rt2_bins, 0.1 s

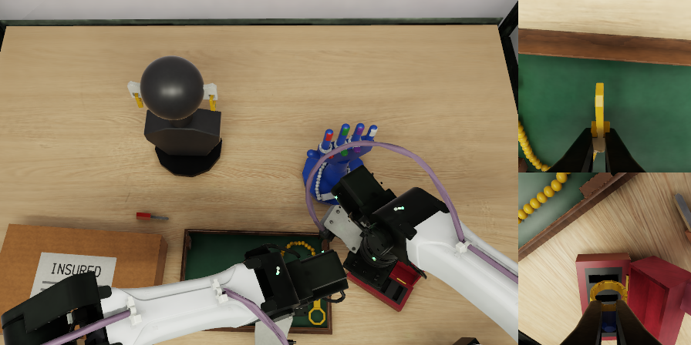R 191 -192 71, 3 -3 -100, 81 -59 4, 10. L 137 -34 46, 13 -5 -99, -1 100 -5, 10. Camera 6 -1 871, 40 -1 -92, -1 -100 1

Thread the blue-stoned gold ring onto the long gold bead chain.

0 129 133 131 140 125 133 255 130 130 129 121 136 136 255
